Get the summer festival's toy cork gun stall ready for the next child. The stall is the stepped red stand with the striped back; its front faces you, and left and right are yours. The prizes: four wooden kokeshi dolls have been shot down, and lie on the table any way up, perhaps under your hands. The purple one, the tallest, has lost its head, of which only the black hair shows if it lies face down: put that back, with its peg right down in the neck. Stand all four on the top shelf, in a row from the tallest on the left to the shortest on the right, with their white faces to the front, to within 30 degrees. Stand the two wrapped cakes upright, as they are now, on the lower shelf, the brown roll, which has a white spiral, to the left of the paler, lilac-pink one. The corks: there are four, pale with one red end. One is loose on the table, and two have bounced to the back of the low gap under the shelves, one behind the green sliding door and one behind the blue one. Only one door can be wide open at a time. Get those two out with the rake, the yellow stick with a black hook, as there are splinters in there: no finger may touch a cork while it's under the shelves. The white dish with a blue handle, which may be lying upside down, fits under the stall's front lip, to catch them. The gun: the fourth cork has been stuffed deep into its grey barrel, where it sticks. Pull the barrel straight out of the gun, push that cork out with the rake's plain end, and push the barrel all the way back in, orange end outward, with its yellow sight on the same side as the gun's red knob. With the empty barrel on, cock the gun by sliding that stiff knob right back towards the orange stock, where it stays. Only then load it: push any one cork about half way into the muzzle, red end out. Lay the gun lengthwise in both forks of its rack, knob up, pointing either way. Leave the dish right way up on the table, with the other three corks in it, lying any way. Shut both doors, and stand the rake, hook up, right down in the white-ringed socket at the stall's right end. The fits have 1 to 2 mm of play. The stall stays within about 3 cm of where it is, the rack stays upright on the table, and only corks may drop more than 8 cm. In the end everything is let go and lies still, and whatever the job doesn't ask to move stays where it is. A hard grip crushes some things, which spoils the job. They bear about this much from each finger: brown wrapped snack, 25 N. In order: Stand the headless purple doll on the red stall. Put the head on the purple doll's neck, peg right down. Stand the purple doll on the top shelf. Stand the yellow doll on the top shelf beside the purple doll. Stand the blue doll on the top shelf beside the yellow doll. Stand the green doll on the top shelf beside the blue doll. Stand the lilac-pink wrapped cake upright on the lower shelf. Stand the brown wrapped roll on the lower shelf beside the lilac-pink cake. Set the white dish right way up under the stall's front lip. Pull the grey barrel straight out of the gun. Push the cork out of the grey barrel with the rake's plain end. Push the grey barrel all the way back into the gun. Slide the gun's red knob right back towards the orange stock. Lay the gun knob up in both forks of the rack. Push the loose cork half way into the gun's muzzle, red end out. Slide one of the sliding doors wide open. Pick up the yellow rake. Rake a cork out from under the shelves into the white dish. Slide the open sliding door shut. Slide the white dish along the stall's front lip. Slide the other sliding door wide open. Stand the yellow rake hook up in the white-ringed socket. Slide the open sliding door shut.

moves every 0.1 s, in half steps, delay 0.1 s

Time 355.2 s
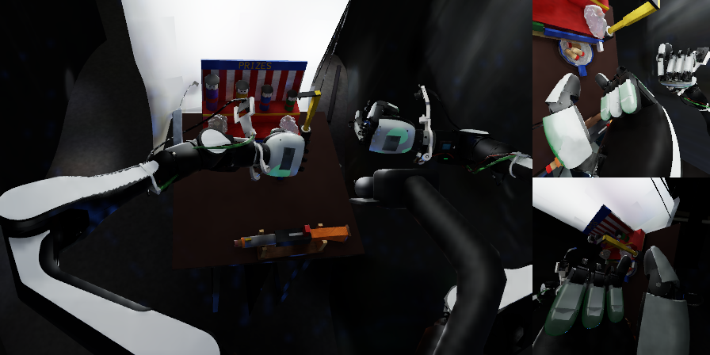C557 R582651398483576562597501525029 L523667375499593538600499506028

hold
hold
hold
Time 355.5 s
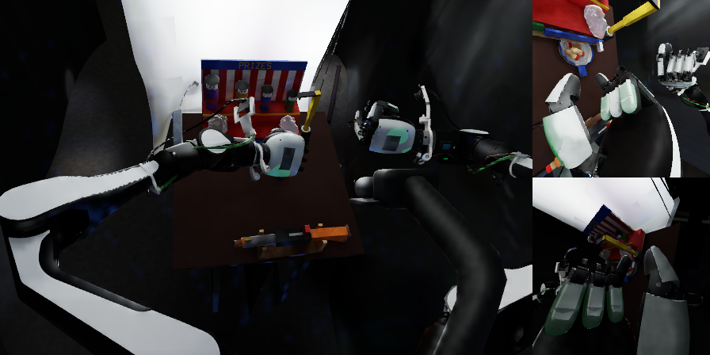C557 R582651398483576562597501525029 L523667375499593538600499506028

done
